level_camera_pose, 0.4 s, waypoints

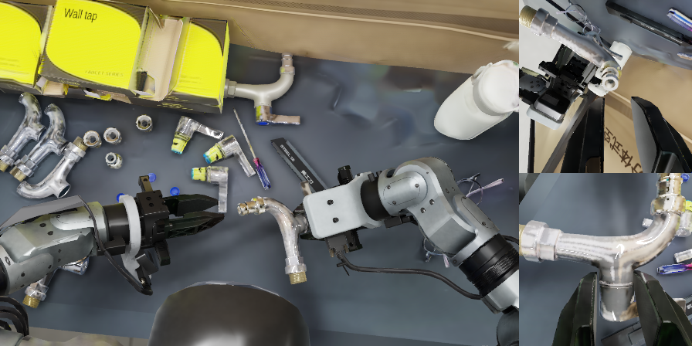R 57 858 71, -71 68 -19, -27 -2 96, 24. L -57 823 83, 91 38 19, -38 51 77, 18. Camera 943, 0 99 15, 100 0 0
R514715268429568481473498596024 L486706271591538519462551577018

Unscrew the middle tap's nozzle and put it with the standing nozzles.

R514715268429568481473499596000 L497710272587543524455548576036
